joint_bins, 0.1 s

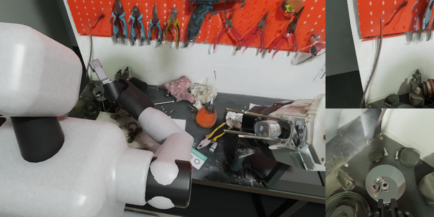R joints 48 4 -61 -76 57 47 -23, 539 174 70, 57 51 -65, 67 -75 0, 11. L joints 8 14 -31 -127 -7 47 -43, 463 324 213, 93 -25 -27, -26 -96 -2, 70. Camera -177 -246 769, 68 12 -72, 17 -99 0

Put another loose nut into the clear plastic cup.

134 122 124 144 125 122 138 0 128 128 128 128 128 128 128 255
